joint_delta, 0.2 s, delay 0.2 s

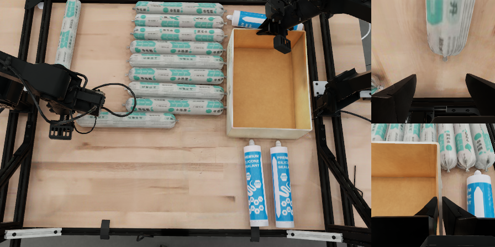R joints -60 78 44 -33 -32 -53, 201 -244 102, 2 63 -78, 100 -3 1, 3. L joints -11 81 43 -65 3 -11, -42 312 54, 1 23 -97, -100 1 -1, 59. Camera -295 -23 915, 25 -1 -97, 1 -100 1

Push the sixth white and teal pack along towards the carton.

R500500500500500500497 L500500499497501501496
